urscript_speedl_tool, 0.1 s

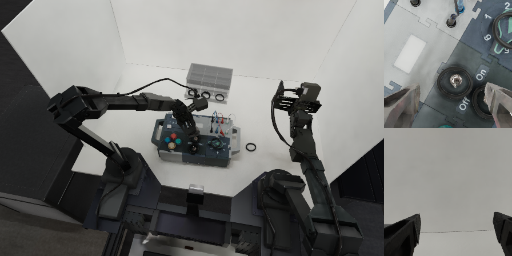R 353 603 584, 12 3 99, 99 6 -12, 67. L 4 810 550, 41 90 15, 35 0 -94, 61. Camera 976, 0 83 56, 100 0 0

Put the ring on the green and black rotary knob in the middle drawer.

speedl(in_tool([0.000, 0.000, 0.000, 0.00, 0.00, 0.00]), a=5) # right
rq_move(0) # right
speedl(in_tool([0.064, 0.112, 0.028, -0.06, -0.03, 0.13]), a=5) # left
rq_move(23) # left
